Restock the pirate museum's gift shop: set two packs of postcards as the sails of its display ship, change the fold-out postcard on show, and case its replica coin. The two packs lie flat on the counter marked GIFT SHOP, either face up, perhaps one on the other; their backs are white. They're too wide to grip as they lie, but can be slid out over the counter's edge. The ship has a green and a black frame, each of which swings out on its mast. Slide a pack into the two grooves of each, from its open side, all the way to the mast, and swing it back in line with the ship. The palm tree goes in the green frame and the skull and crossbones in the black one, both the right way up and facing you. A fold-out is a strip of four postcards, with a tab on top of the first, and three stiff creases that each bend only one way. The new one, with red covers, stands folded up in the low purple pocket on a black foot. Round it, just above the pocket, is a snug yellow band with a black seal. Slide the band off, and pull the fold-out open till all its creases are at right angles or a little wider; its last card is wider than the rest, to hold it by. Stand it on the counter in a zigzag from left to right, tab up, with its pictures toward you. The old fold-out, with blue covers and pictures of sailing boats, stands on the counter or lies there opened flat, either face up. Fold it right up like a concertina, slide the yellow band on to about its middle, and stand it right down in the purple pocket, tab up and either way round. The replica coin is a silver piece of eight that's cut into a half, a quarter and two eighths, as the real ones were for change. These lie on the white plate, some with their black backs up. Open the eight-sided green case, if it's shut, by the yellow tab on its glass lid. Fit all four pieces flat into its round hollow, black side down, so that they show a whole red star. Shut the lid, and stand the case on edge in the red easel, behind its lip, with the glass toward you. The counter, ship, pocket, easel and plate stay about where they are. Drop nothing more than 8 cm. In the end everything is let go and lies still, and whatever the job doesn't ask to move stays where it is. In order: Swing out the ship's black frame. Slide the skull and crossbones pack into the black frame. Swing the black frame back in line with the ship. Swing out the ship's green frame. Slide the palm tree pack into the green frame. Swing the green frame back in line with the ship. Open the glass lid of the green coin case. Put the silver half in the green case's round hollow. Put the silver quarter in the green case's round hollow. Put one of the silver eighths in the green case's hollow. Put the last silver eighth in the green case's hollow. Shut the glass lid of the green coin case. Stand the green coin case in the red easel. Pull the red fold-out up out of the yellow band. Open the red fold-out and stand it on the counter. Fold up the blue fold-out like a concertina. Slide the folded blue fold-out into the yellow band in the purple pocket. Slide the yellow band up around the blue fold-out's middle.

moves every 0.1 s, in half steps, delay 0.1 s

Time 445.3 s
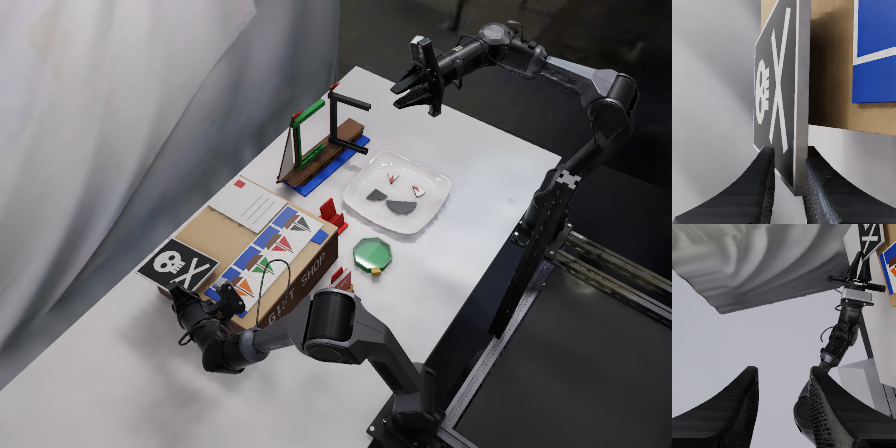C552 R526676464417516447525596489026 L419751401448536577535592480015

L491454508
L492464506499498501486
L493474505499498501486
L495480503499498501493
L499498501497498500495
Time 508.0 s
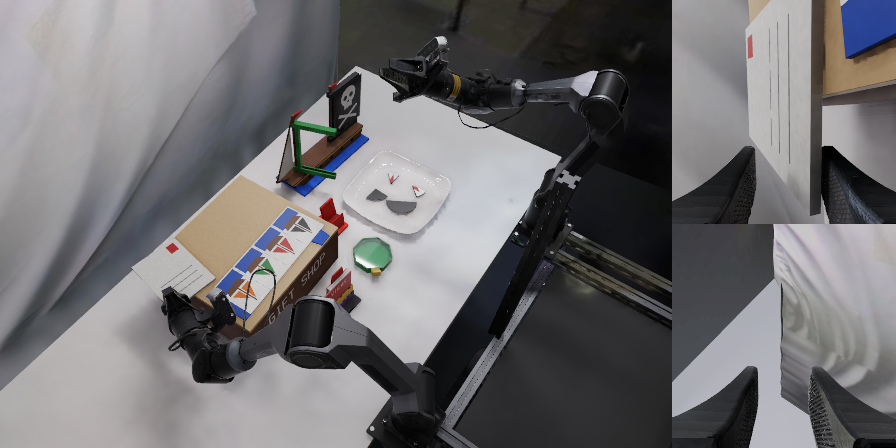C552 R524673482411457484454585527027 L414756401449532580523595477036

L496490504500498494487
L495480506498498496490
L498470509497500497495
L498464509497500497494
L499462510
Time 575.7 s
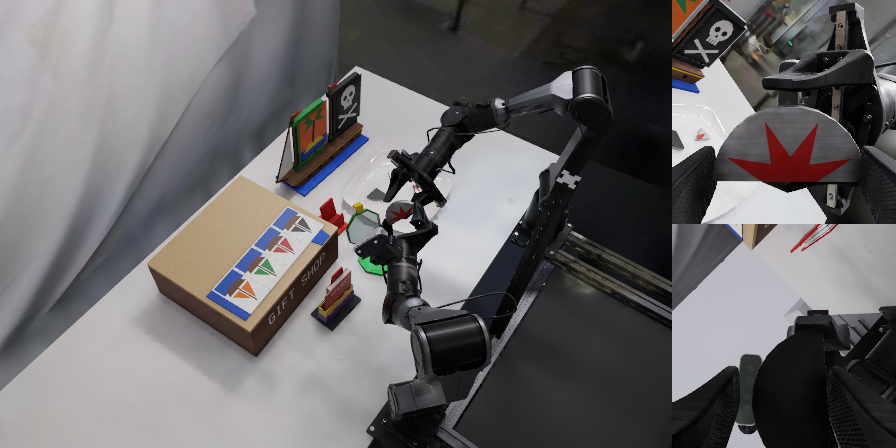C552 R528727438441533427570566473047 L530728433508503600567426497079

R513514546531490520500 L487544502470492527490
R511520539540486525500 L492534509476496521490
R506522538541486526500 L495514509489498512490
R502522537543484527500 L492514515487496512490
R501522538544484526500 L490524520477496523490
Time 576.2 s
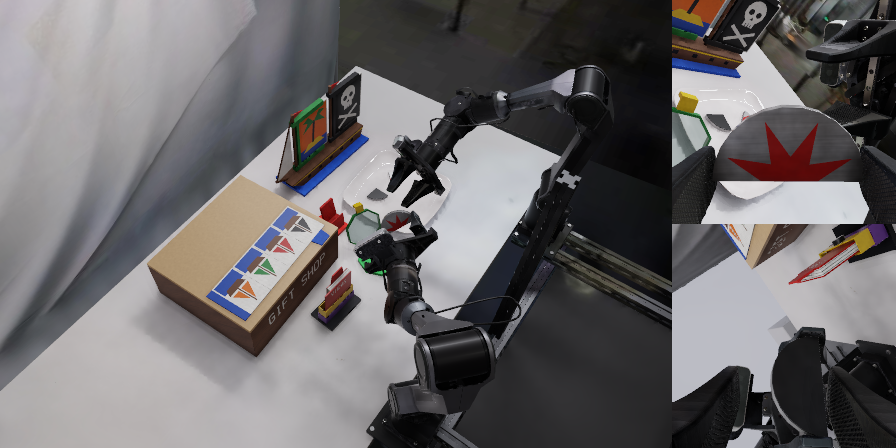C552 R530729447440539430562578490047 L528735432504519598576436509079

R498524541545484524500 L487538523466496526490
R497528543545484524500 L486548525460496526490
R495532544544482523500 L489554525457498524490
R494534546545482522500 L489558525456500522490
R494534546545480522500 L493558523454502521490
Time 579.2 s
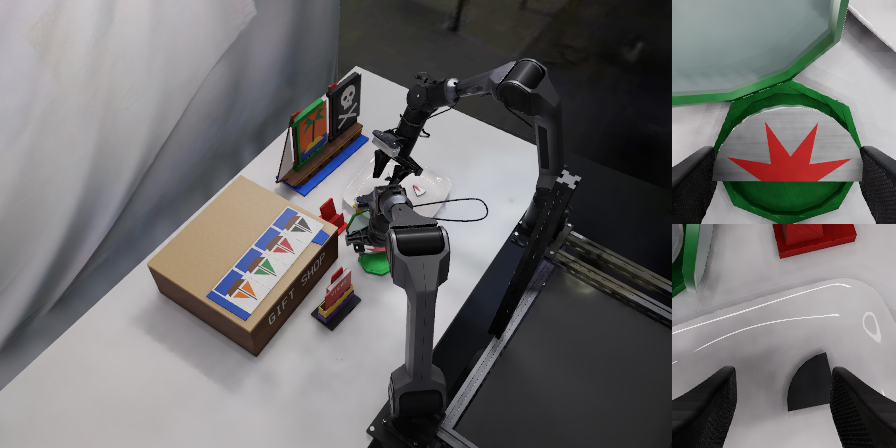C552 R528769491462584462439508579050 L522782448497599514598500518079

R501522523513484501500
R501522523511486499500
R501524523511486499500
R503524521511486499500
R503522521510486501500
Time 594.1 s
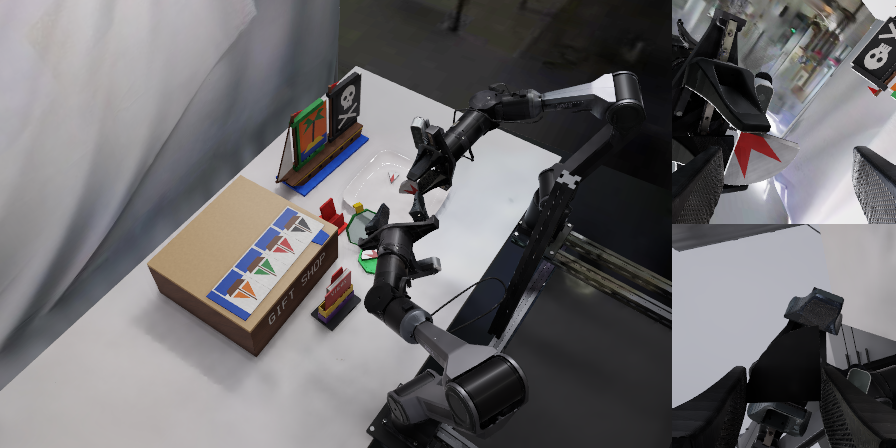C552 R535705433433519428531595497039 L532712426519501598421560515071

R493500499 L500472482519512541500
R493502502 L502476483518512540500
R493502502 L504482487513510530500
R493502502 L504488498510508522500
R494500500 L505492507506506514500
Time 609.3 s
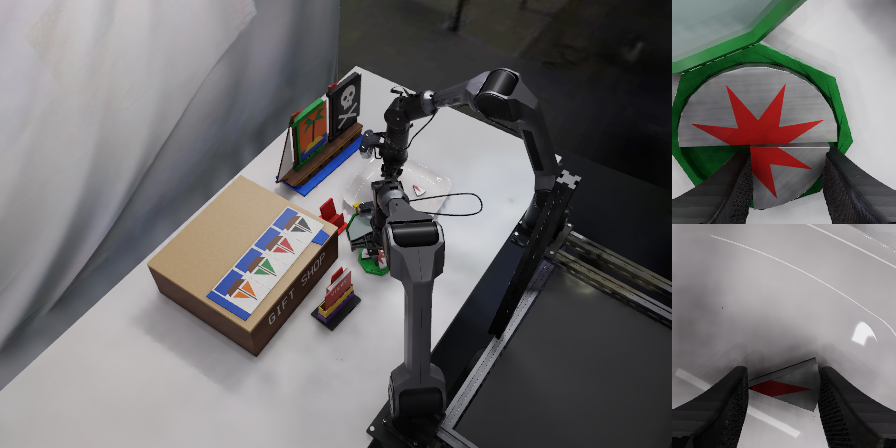C552 R535785510501600501528499596037 L526786444506600494598495518039

R497444500 L502500504
R497458500 L502500504503502500514
R497476500 L502500504503502500509
R497484500
R497484500
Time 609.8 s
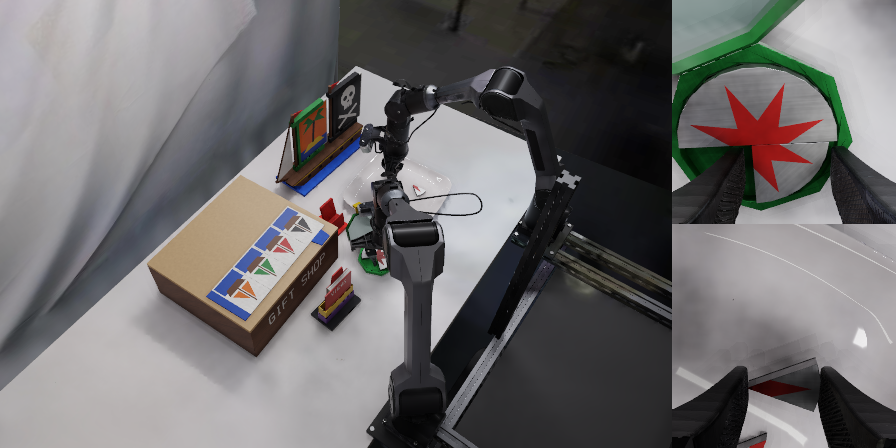C552 R535780510501600501528499596037 L526786444506600494598495517048

R497484500
R497486500
R497490500
R499496501
L503500500
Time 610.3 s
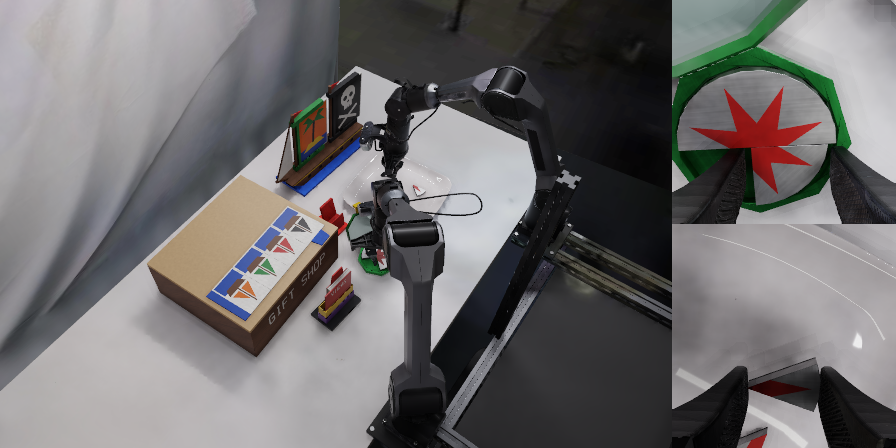C552 R534778510501600501528499596037 L526786445506600495598495517047

L504500498
L507500498
L513500498
L515500498
L514500496
L510500498
L507500495
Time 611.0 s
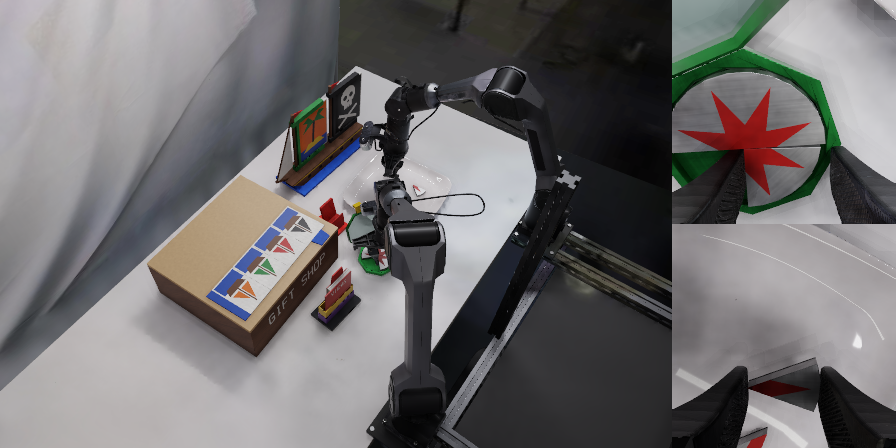C552 R534778510501600501528499596037 L528787445506600495599495516047

L501494496
L497490495501498501500
L497482495503498505500
L497476495505498507500
L497474495505498510500
L497476495505498510500
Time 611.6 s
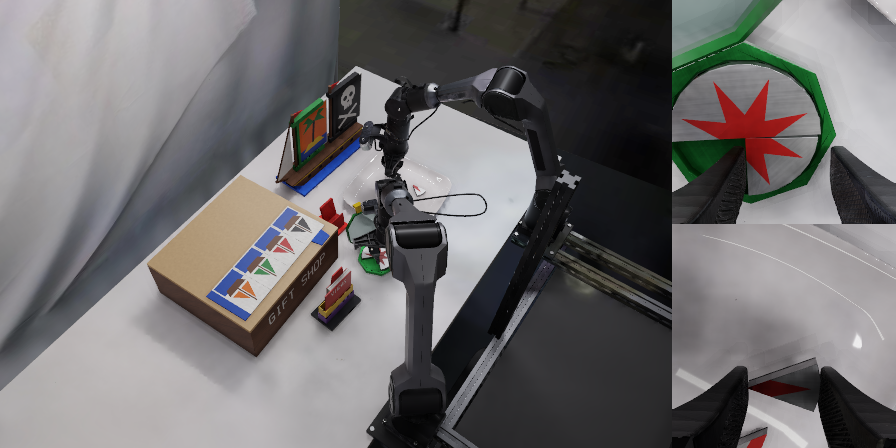C552 R534778510501600501528499596037 L528784445505600497598495517047

L496478496505498510500
L496480496505500510500
L496480496505500510500
L496486496503500508500
L496492496502500507500
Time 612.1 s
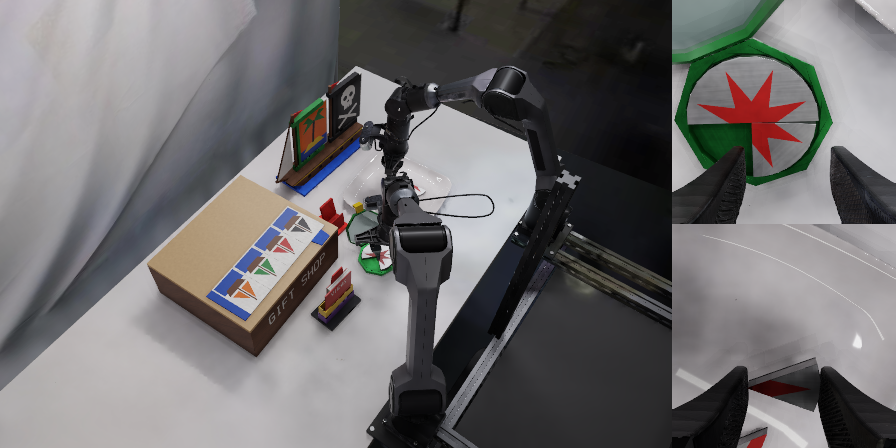C552 R534778510501600501528499596037 L528780444501600501599499517047

L497496497
L497496497
L497496497
L497496497
L497498497
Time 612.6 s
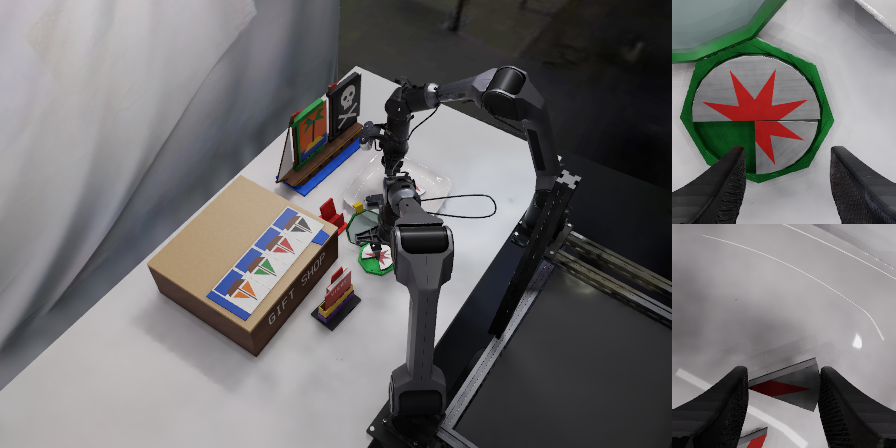C552 R534778510501600501528499596037 L528780444499600501599501517047

L500498497
hold
hold
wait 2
R501496487500490500490 L492476485504498498500
R502494477500478500490 L484450473508496500500
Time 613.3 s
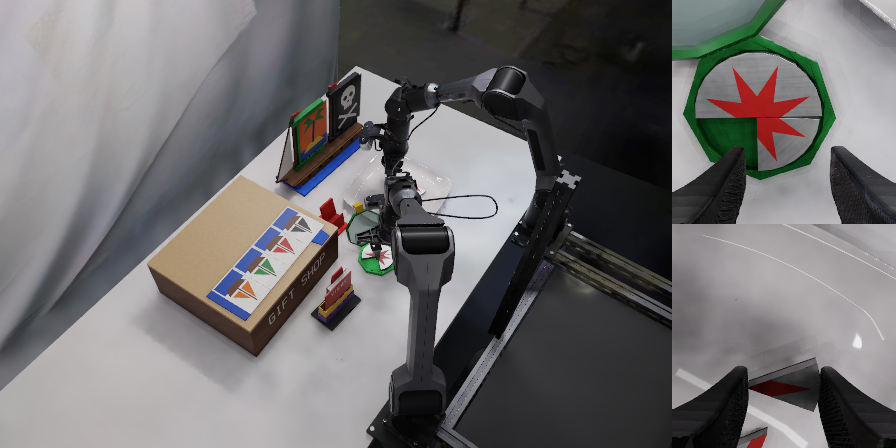C552 R534778510501600501528499596037 L527779443498600501599502517047

R502492467500470500490 L478432464513496501500
R504496471500476500490 L482450476508496500500
R504498469500476500490 L477454469508496500500
R507496466501472499490 L472452459509496502500
R506494463500468497490 L467442449511494502500
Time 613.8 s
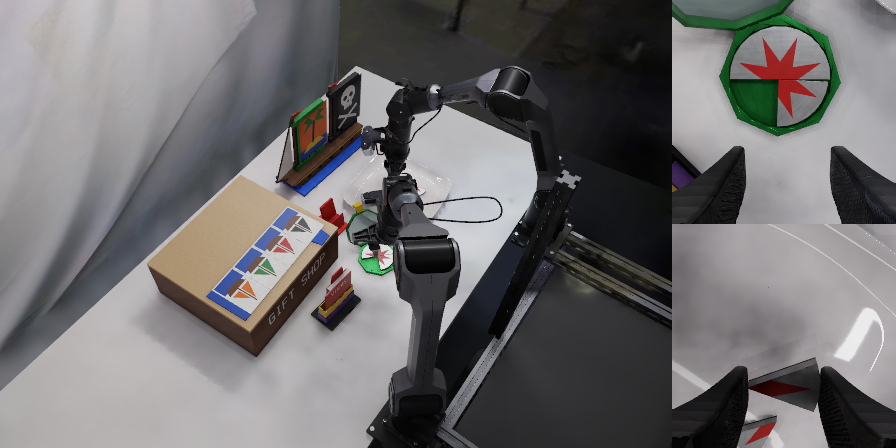C552 R535776505500600501513499599037 L525767437497600509598501520047

R504496471501474499490 L474458466509496502500
R505498470500474500490 L471460466510494504500
R507498466500472500490 L464456460512492505500
R506496463500468497490 L456446453515490508500
R503496473501476499490 L467460468512494505500
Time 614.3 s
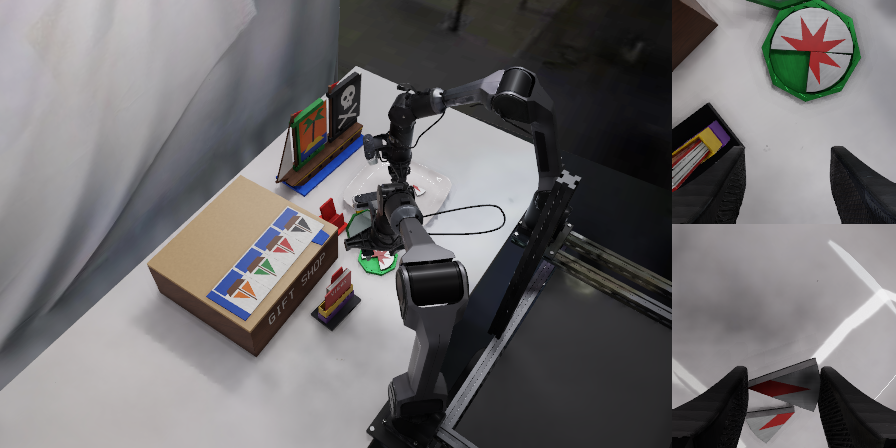C552 R536775499501600501495499600037 L519757428494598517597501525047

R504496471501474499490 L463466467510492507500
R507496468501472499490 L455466460512488508500
R508496464501466499490 L445460451513484509500
R507498474501474499490 L458470466510488507500
R507498474501474499490 L454476464510488507500
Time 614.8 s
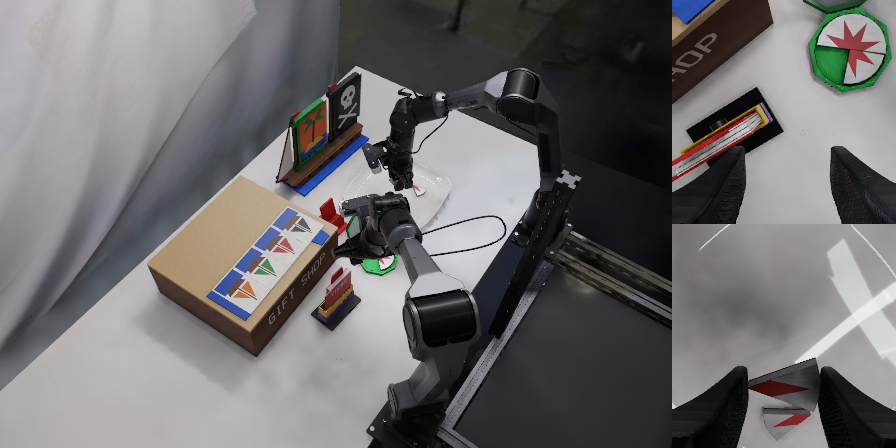C552 R536773493500600501477499597037 L511748420488596525594503533047

R508496470500472497490 L447480458512488508500
R509496465500468497490 L436478448513486509500
R508498473501474499490 L453484466509492508500
R507498471501474499490 L451484464509492508500
R507498468501472499490 L444484461512492508500
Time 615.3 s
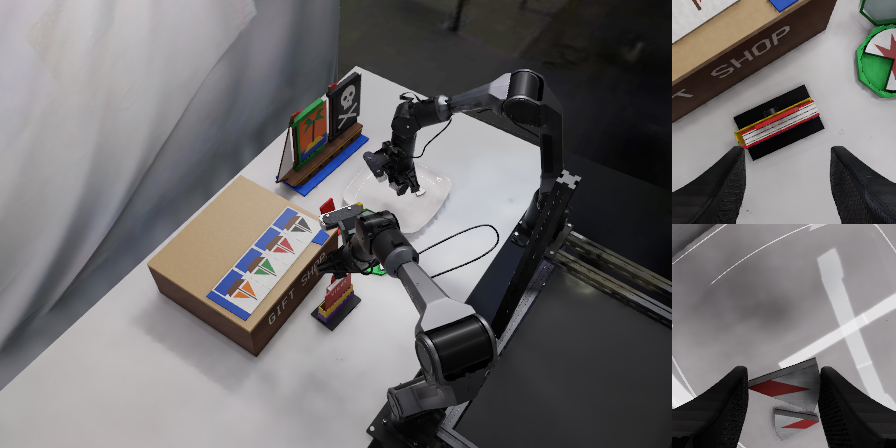C552 R536772488499600501461499592037 L501743411480593531590505543047

R508496464503466497490 L434482451513490509500
R509498475501474499490 L454486467510494507500
R510496468503468497490 L479492487507498501500
R510494458501460496490 L496498499
R510492450501452496490
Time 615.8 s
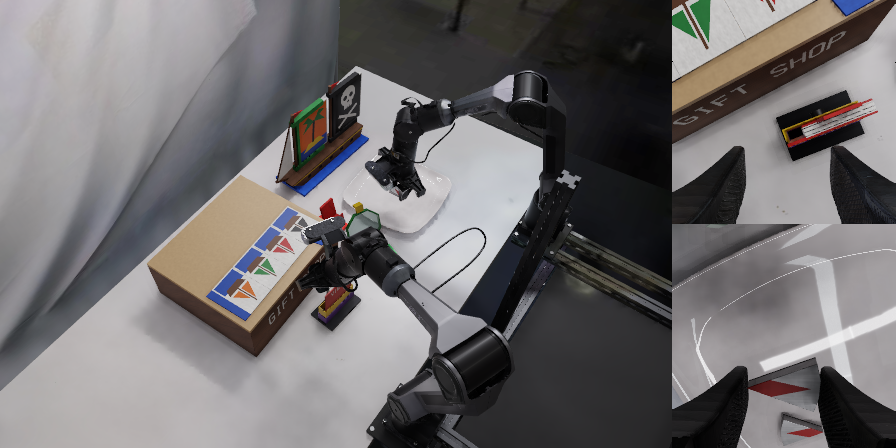C552 R536770482498600502445498583037 L492741403474590535588507548047

R511492446501448496490
R513494447503448497490 L499500504
R511494448503448497490 L499500504
R507496450503448497490
R504498450504448496490
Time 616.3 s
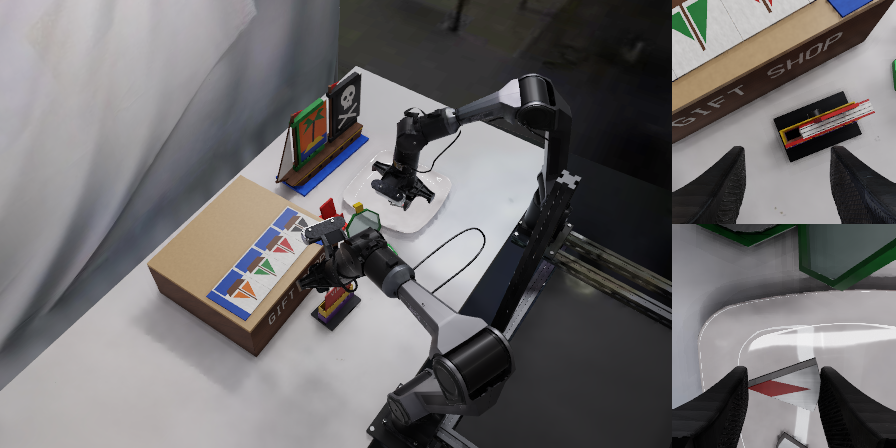C552 R537768471498600501420497560037 L492741403475590536588506547047

R500498452504448496490
R495498455503448497490
R489502455501446499490
R488506457503446497490
R485514457503448497490
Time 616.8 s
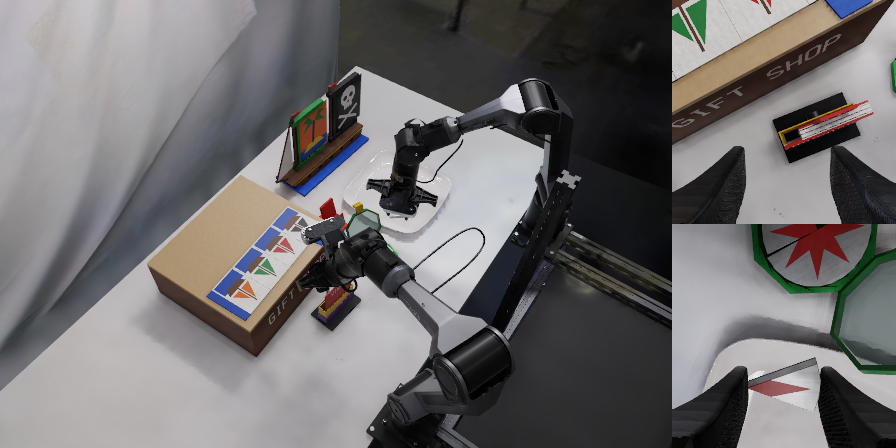C552 R535767461497600502404497528037 L492741403475590537588505547047

R482516457504448496490
R477522460504448496490
R474524460504448496490
R470530462504448496490
R468536464504446496490
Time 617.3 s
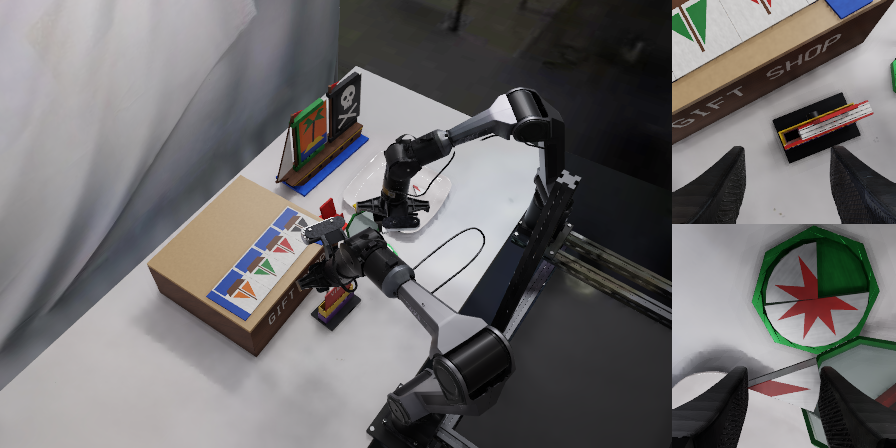C552 R530769453496600501400496494037 L492741404475590537588505547047

R468540466504450496490
R473540470504454496490
R477534474503462497490
R483530480503470497490
R485528484503476497490
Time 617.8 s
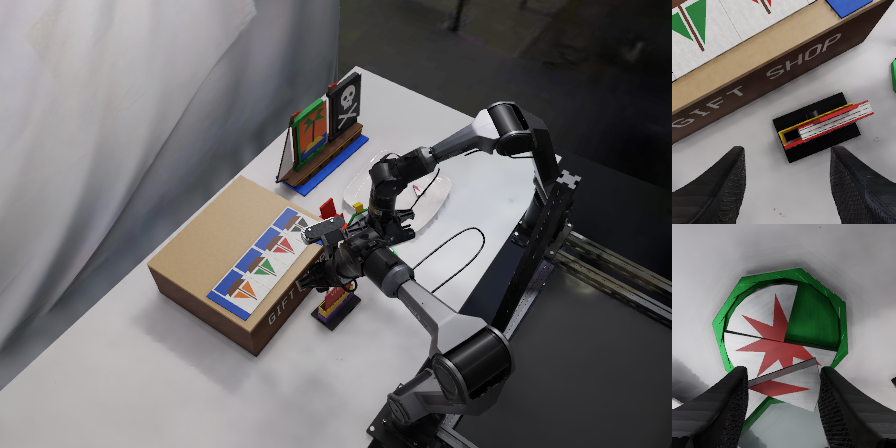C552 R523775447497600501407498464037 L492741404475590536588505547047

R488526487503480497490
R491524489503482497490
R494522489503482497490
R494520489504484498490
R492520491504484498490
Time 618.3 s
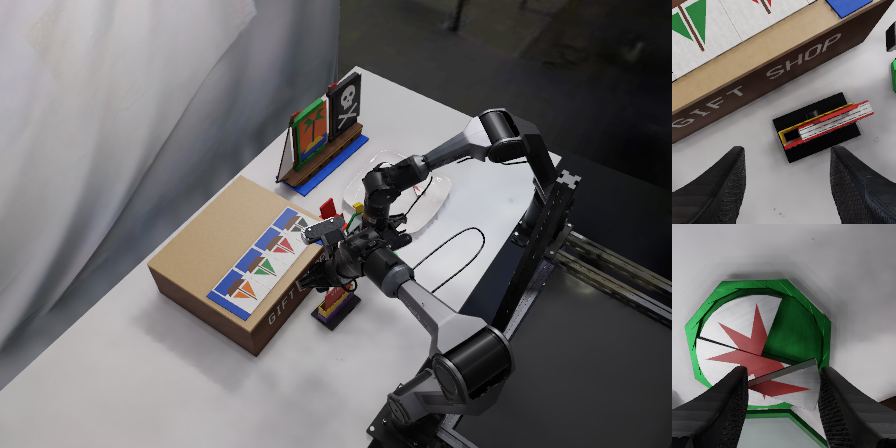C552 R521778444497600501411498454037 L492741404475590536588505547047

R495518493501488499490
R498516496501490499490
R500512497501494499490
R500510497
R500510497
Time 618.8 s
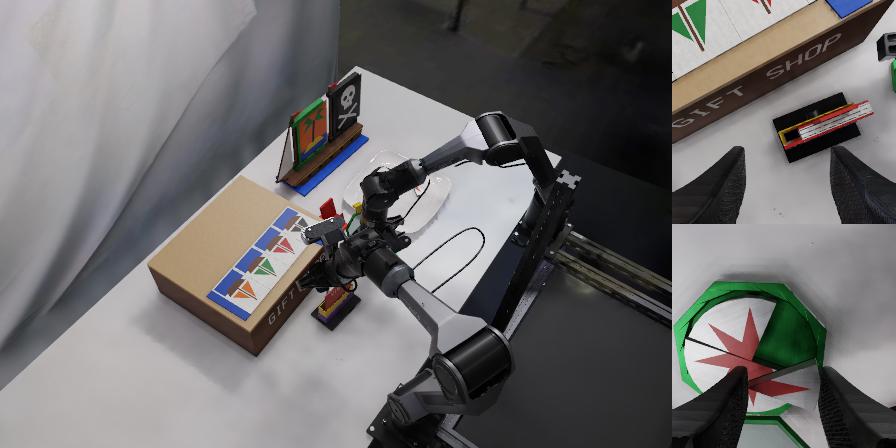C552 R520780444498600502414499449037 L492741404475590536588505547047

R501510499
R501508499
R501504499
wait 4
R499510499507500493490
R497520495511500485490
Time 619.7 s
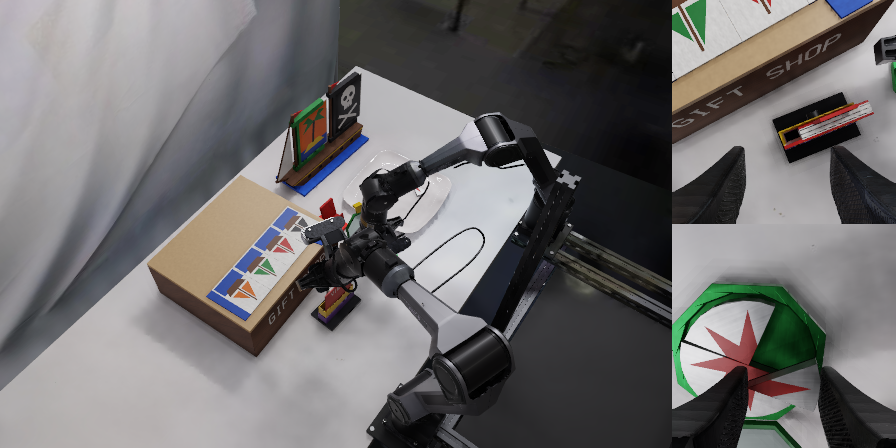C552 R519781443498600502415499448037 L492741404475590536588505547047

R498518496509500487490
R506512500507502490490
R506508503503504494490
R504506501
R504506501
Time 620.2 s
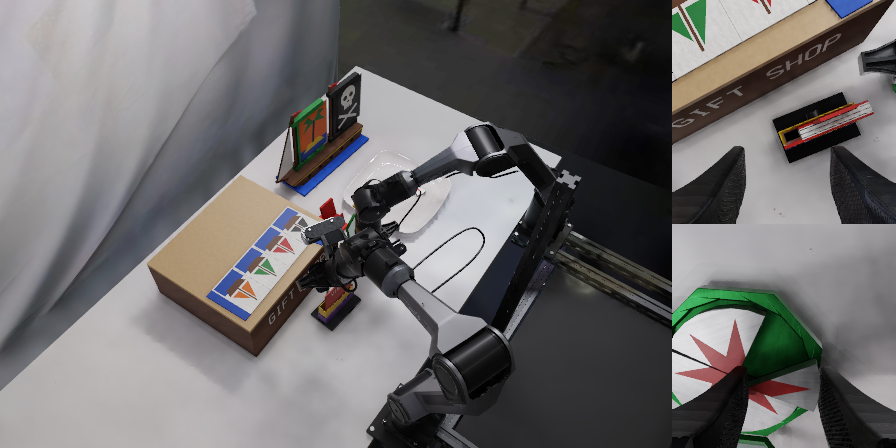C552 R519784442503600506416506446037 L492741404475590536588505547047

R504506501
R503506503501502499514
R503506503
R503504503
R501500501500504500491
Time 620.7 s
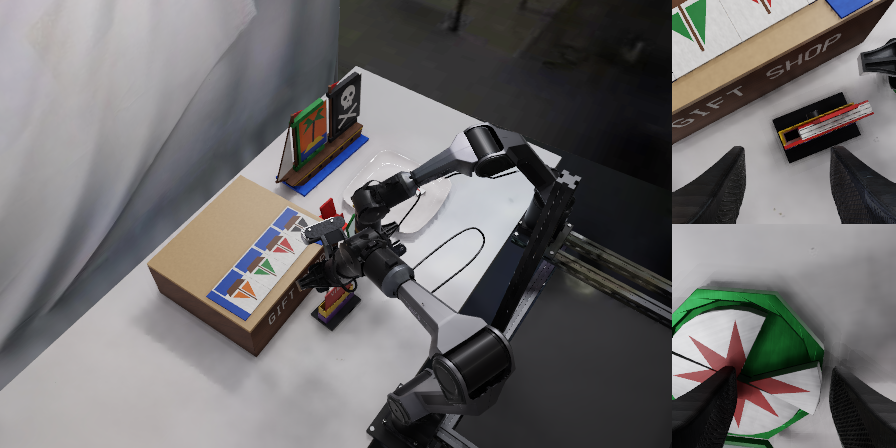C552 R519784442504600507416507447050 L492741404475590536588505547047

R501500501500502500490
R501500499500502500495
R501500499
hold
hold
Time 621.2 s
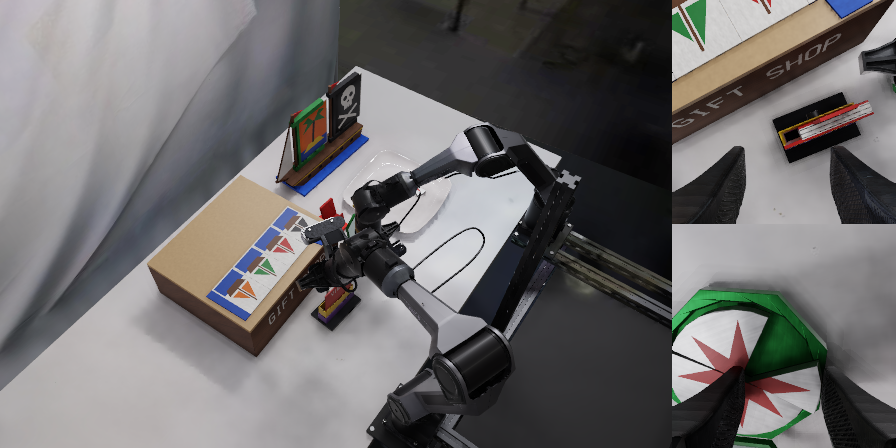C552 R519784443504600507415507448041 L492741404475590536588505547047

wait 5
R501500501
R503498503
R507498504
R510498507
R513500506
R515500508
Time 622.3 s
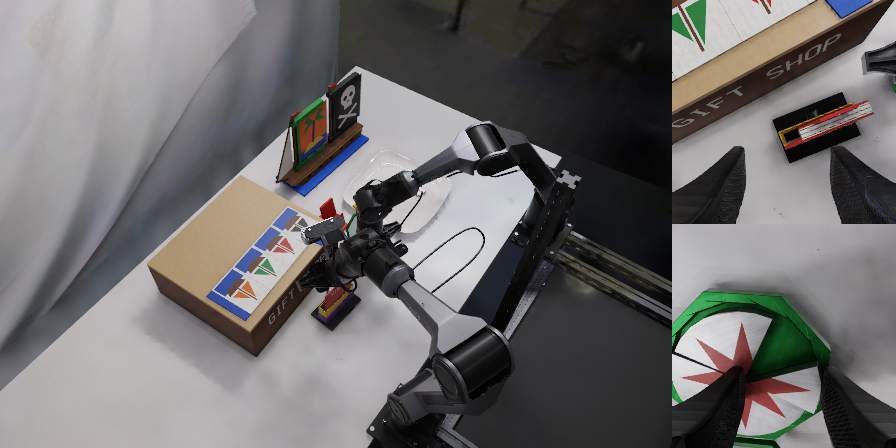C552 R520784443503600507415507448041 L492741404475590536588505547047

R510498507
R506500505
R500494503
R496488502
R491464498499500504500
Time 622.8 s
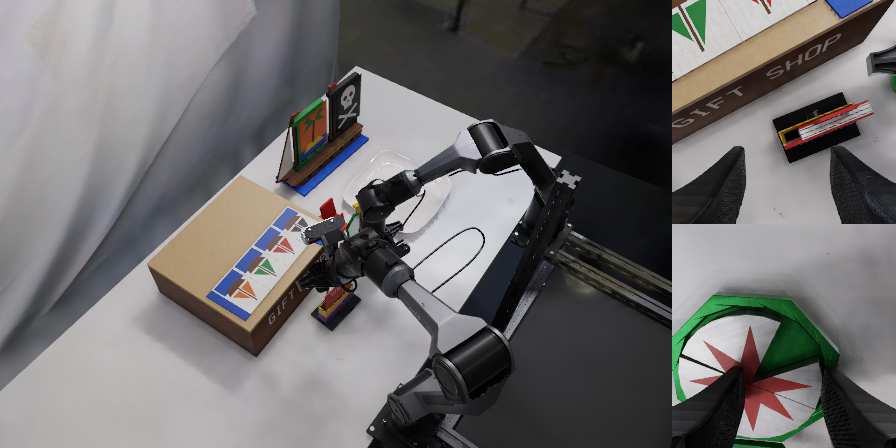C552 R521784443503600507415506448041 L492741404475590536588505547047

R487444494498500509500
R487450494498498509500
R488460495499498507500
R491476498
R494482497
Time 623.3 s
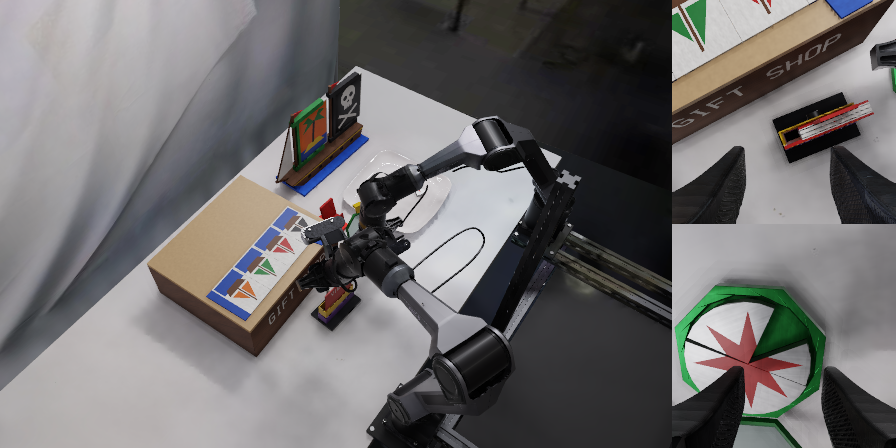C552 R520780443500600506415504448041 L492741404475590536588505547047

R494482500
R494482500
R494486500
R497490500
R499496499
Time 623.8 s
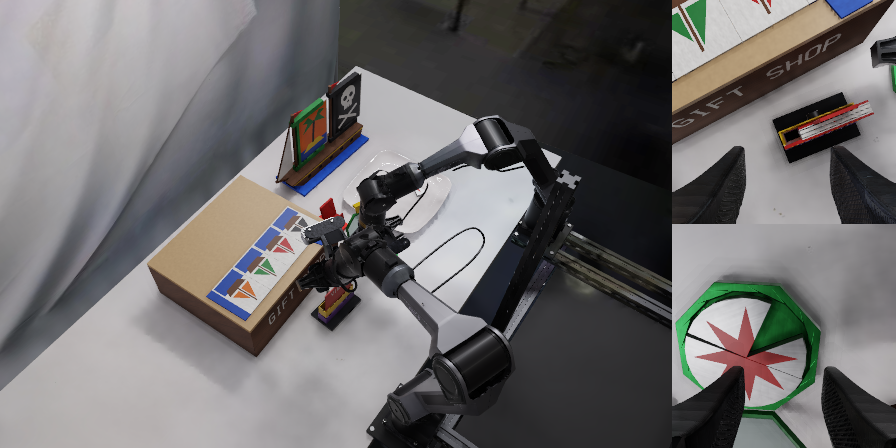C552 R519778442500600506415503448041 L492741404475590536588505547047

R500498500
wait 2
R528476528499516501500
R555452555497530503500
R568452568497538503500
R562464569497542503500
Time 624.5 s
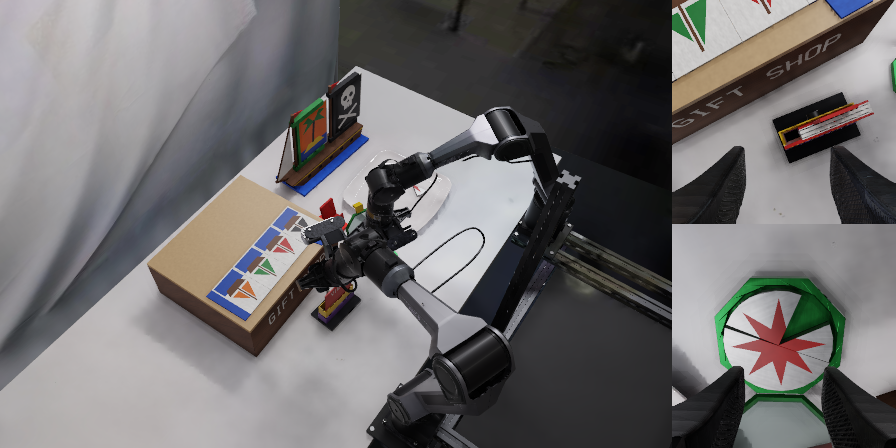C552 R525772447499600506411502454041 L492741404475590536588505547047

R551480557497536503500
R549490557497540503500
R549494562496544502500
R532500545496534502500
R525504544496536502500
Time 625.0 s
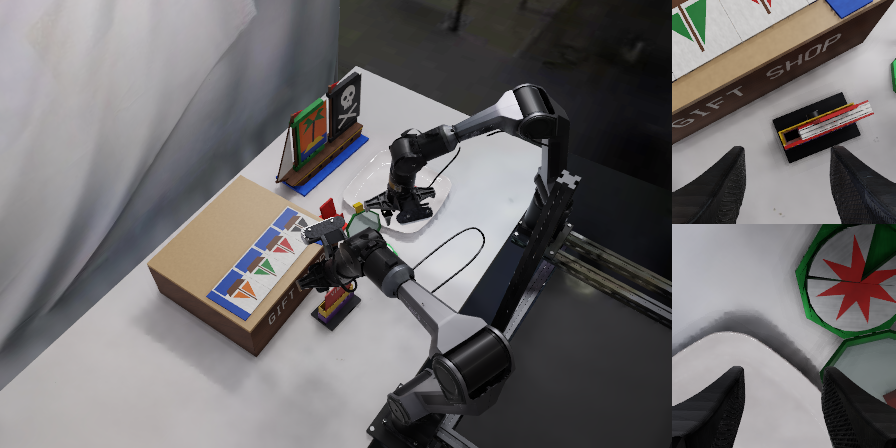C552 R536766460500600506402501479041 L492741404475590536588505547047

R524506548496540502500
R523508558496548502500
R520510561496550502500
R516512560496552504500
R513514557496552504500
